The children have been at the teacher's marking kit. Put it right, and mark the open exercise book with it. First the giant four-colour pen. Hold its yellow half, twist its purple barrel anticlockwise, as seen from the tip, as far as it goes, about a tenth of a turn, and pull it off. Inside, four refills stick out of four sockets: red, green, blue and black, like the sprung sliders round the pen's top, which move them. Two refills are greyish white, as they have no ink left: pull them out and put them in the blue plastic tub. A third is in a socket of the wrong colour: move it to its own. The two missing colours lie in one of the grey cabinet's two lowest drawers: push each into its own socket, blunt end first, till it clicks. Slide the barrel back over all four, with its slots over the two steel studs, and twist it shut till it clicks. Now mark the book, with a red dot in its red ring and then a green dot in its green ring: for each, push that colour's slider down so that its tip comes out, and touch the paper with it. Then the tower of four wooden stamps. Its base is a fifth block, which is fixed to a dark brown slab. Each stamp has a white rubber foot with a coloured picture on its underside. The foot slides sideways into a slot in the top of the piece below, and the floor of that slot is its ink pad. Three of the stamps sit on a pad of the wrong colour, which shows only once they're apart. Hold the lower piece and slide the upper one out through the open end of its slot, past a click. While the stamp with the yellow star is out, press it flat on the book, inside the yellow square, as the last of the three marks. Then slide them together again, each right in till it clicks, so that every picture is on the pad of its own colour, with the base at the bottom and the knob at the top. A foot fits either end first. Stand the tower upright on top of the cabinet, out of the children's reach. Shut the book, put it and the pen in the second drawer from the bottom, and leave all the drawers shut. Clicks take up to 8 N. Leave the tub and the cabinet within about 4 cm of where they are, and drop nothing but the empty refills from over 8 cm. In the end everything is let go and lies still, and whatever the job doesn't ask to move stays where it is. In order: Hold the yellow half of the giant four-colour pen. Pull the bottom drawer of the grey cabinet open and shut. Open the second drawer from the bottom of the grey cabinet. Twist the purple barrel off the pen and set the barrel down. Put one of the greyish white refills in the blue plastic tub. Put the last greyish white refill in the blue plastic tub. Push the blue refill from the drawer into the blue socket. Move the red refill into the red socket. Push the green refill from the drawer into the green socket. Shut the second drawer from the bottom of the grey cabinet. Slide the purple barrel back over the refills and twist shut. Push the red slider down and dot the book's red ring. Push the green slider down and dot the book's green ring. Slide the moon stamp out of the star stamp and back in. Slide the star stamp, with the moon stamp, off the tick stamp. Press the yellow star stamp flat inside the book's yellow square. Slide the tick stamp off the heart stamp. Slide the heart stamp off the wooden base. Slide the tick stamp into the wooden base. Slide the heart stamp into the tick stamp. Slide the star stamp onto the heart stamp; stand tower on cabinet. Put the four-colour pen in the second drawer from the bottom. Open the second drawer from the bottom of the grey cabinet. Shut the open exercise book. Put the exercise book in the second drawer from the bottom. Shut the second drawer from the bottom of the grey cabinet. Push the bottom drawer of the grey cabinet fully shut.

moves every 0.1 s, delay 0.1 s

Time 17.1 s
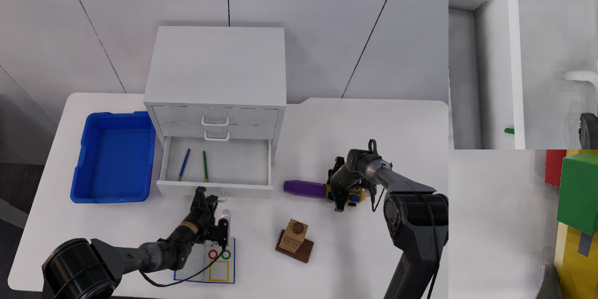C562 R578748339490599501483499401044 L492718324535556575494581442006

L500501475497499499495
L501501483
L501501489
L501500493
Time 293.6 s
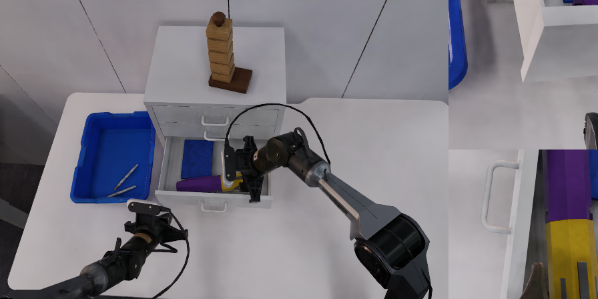C562 R512702336455589511499488599057 L460719317523572565597488479000

R575483486497526502500 L502494503508500504500
R575485485499529503500 L501495502507498503500
R574485486500532504500 L500496502507497502500
R574485486502533503500 L500497504507496503500
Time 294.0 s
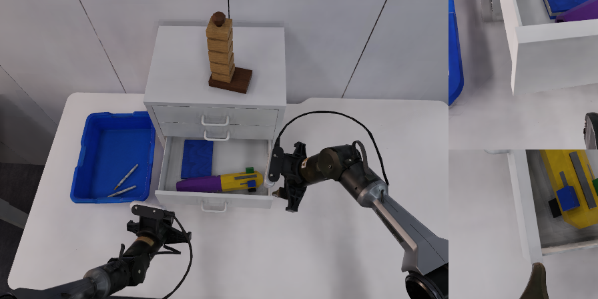C562 R535697330458589519526491596057 L461717317521568570597492478000

R575485486504532502500 L501497507507497503500
R575484485504530498500 L504495513508500506500
R575483483504528495500 L506494518509502507500
R550489488502518495500 L506494516507503505500
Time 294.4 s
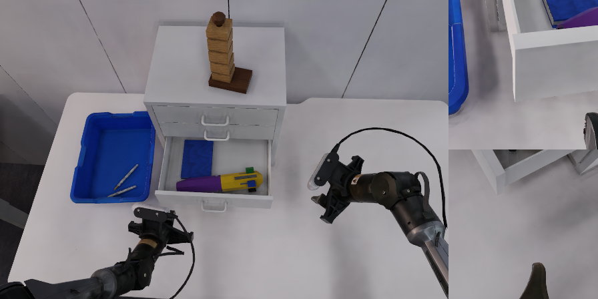C562 R564691323470588538561487578057 L462716318517564575598499479000

R525496493500509497500 L505494512505501502500
R506500498499503499500 L503495508503501501500
L502496507
L501496506
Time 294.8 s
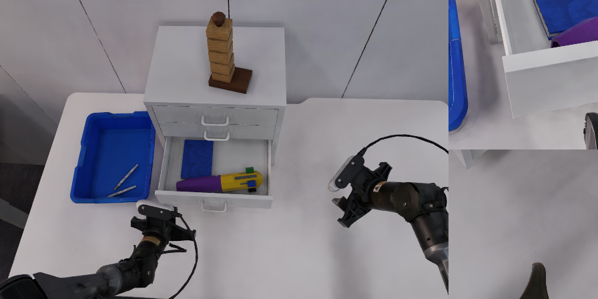C562 R570689321475588540566485574057 L463716320517562576597501477000

L502496506
L501497505
L500498503
hold
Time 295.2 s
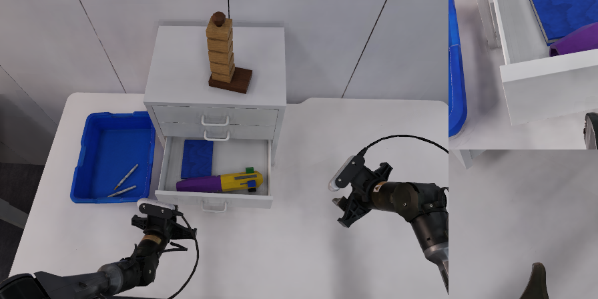C562 R570689321475588540566486573057 L463715321517561577597501477000

hold
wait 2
L500500507
L501500514
L502499521
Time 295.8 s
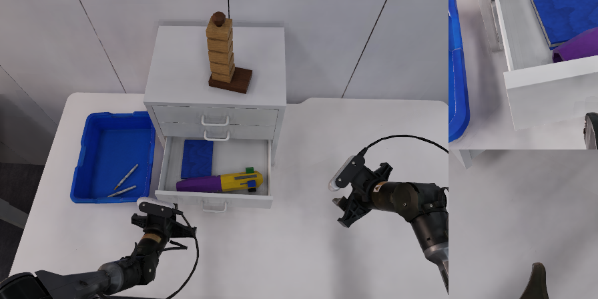C562 R570689321475588540567486573057 L463714323517560578597503477000

L503500524
L503501533499500499500
L503500542
L504499551
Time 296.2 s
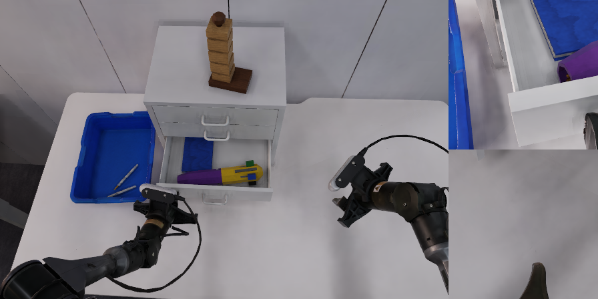C562 R570689321475588540567486573057 L464715332516560578597503477000

L504498556
L504498556
L504498554
L503498547
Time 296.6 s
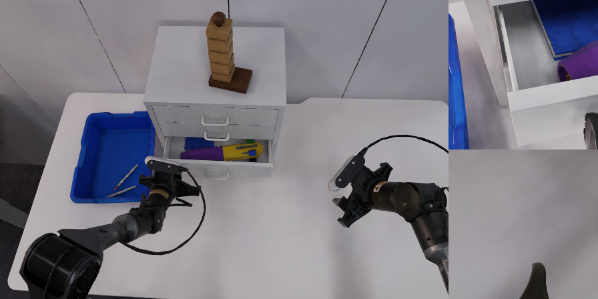C562 R570689321475588540567486573057 L465715353517560578597503477000

L503498541500501499500
L502498532
L502498526
L502498519
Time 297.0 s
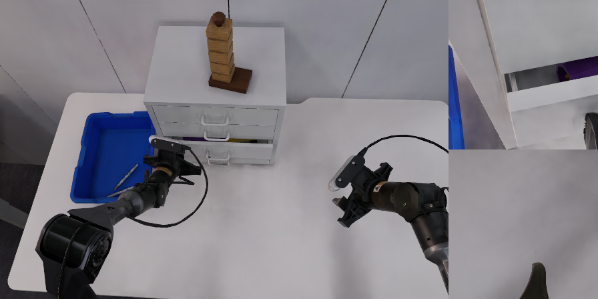C562 R570689321475588540567486573057 L466715366517560578597503476000

L502499515
L502498511
L501498509
L501499505
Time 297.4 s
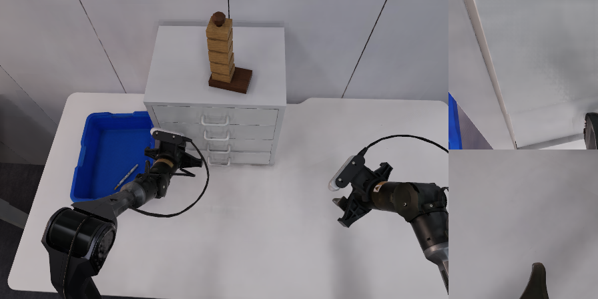C562 R570689321475588540567486573057 L466715369518560578597503476000

L500497504
L500495504
L500495504
L500495504
L500495504
L500495504
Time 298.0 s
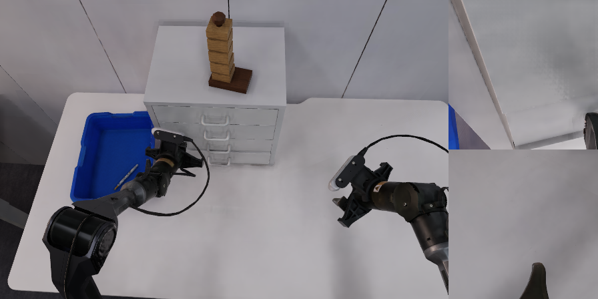C562 R570689321475588540567486573057 L467716369518562577597502475000

L500495504
L500495509
L500494513502501499500
L499494511
L498491510503500499500
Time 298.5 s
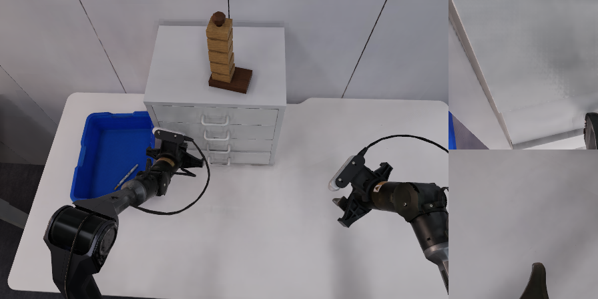C562 R570689321475588540567486573057 L467717369519564575597502474000

L498491500504499499500
L497493490504498498500
L497506485504498498500
L497521481503498498500
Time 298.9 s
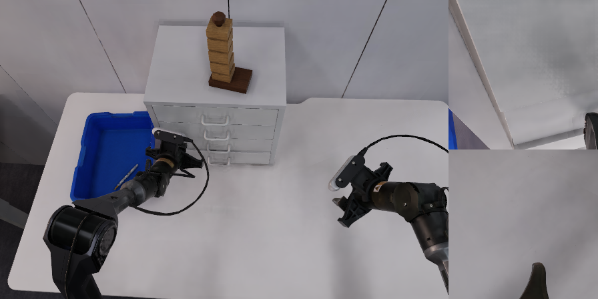C562 R570689321475588540567486573057 L466717369519562576596503474000

L499537486
L502548491
L503536501
L504520508
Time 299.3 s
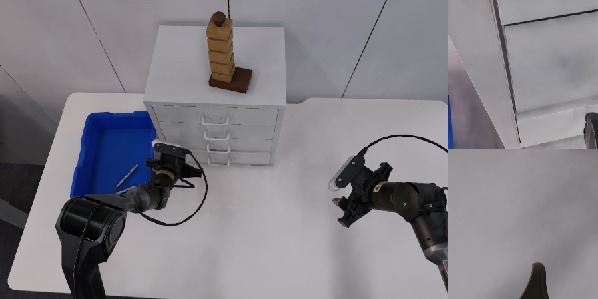C562 R570689321475588540567486573057 L465730367518560578597502476000

L504505513
L503498516
L501499512
L501498510
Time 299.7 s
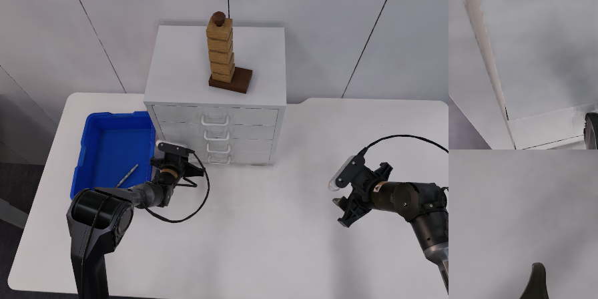C562 R570689321475588540567486573057 L466732370519561577597502475000

L500495510
L499492509
L499490509503499499500
L499490509503499499500
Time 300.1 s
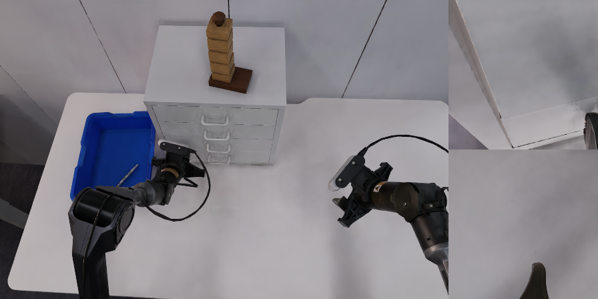C562 R570689321475588540567486573057 L467734370519563575596503474000

L499490509503499499500
L499490509504499499500
L499489509504499498500
L499489509504499498500
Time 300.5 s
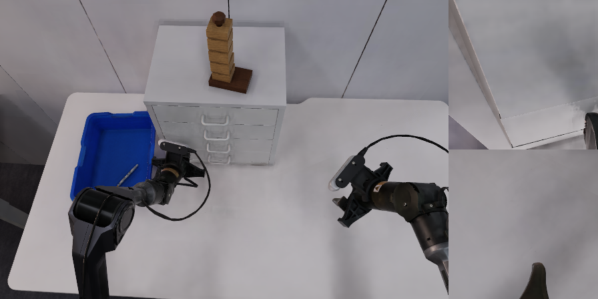C562 R570689321475588540567486573057 L467734370519564575596503473000

L498490497504498498540
L497490485504498498540
L496481468504498499534
L495474453502499499515
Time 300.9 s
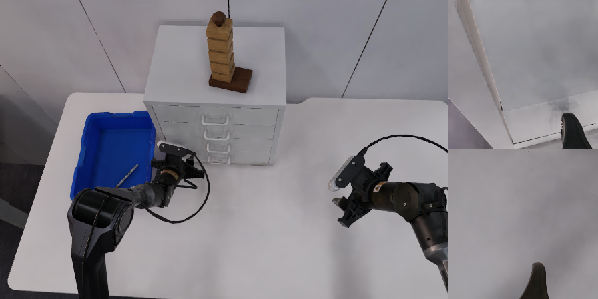C562 R570689321475588540567486573057 L466732368519562577597502474035

L497466441
L497460436
L497462443
L497469451
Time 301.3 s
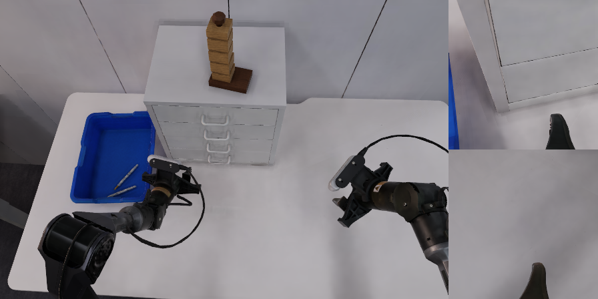C562 R570689321475588540567486573057 L465717349519558579597502475045

L498486468496499501500
L498498480496500501500
L499505488496500501500
L500506490497501500500
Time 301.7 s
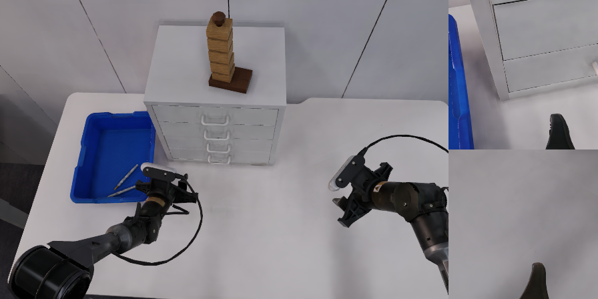C562 R570689321475588540567486573057 L464712343518558579597502476045

L500505490497501500500
L500505490497501500500
L501504493
L501502496
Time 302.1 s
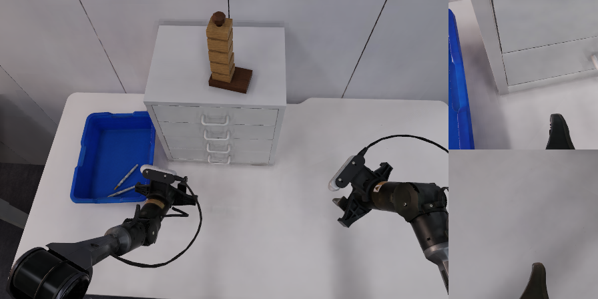C562 R570689321475588540567486573057 L464713341518560578597502475045

L500501498
hold
hold
hold
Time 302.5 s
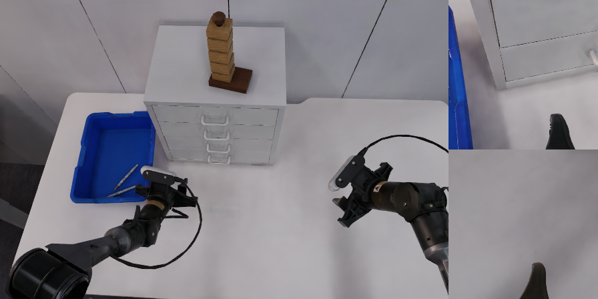C562 R570689321475588540567486573057 L464713341519561577597502475045

hold
hold
hold
hold
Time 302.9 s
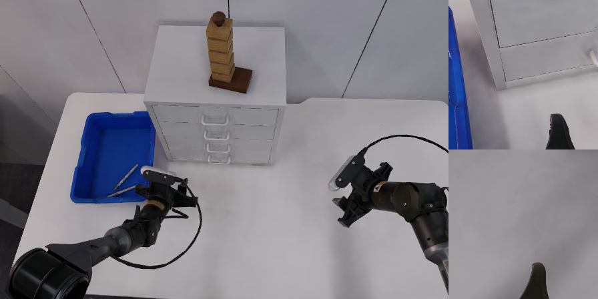C562 R570689321475588540567486573057 L464713341519561577597502475045

hold
hold
hold
hold
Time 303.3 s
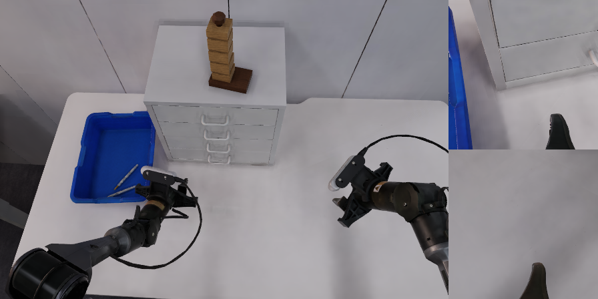C562 R570689321475588540567486573057 L464713341519561577597502475045

hold
hold
hold
hold
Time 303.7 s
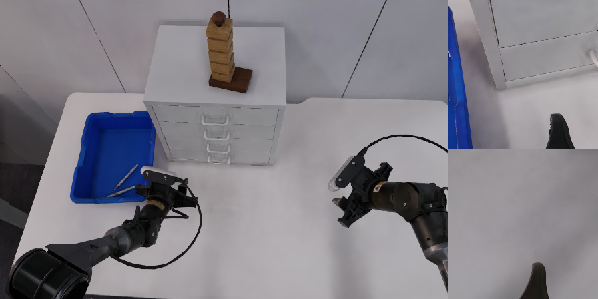C562 R570689321475588540567486573057 L464713341519561577597502475045

done
